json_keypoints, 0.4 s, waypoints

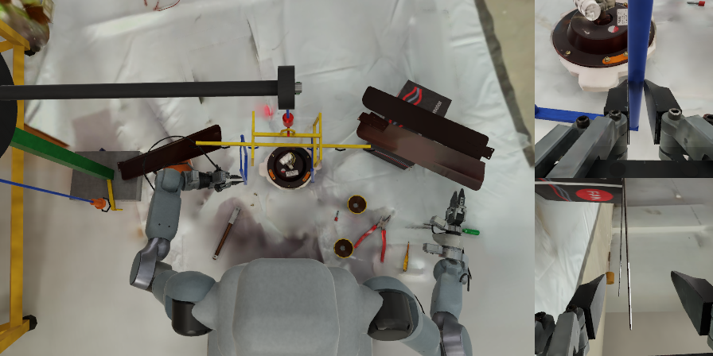R 333 -620 222, 98 -21 0, 1 3 100, 56. L 398 190 148, 12 -84 -53, -99 -13 -1, 13. Camera 127 -7 1591, 19 7 -98, 1 -100 -6
{"right": {"points": [215.9, -594.5, 221.6, 332.9, -621.5, 183.7, 333.3, -619.0, 260.0]}, "left": {"points": [383.7, 291.5, 211.1, 381.4, 188.3, 147.8, 413.9, 192.6, 148.0]}}

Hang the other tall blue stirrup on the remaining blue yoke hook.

{"right": {"points": [216.0, -594.6, 221.8, 333.0, -621.7, 183.8, 333.4, -619.1, 260.3]}, "left": {"points": [390.0, 287.5, 210.8, 394.1, 183.3, 150.6, 413.9, 186.0, 150.6]}}
